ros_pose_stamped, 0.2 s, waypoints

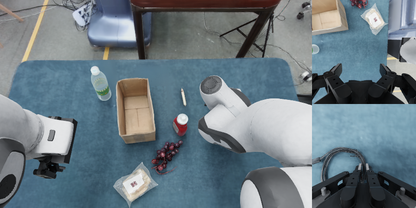R 568 -312 28, 4 -42 -91, -99 -11 0, 7. L 332 241 315, 1 -1 -100, -100 0 -1, 85. Camera 250 -13 864, 39 1 -92, 4 -100 0
right_pose: {position: {x: 0.5679, y: -0.3115, z: 0.0275}, orientation: {x: 0.726, y: -0.653, z: 0.161, w: 0.146}}
right_gripper: {position: 0.0075}
left_pose: {position: {x: 0.3321, y: 0.2415, z: 0.3147}, orientation: {x: 0.708, y: -0.706, z: 0.008, w: 0.003}}
left_gripper: {position: 0.0849}

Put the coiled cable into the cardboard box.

right_pose: {position: {x: 0.5675, y: -0.3015, z: 0.0875}, orientation: {x: 0.726, y: -0.653, z: 0.160, w: 0.144}}
right_gripper: {position: 0.0002}
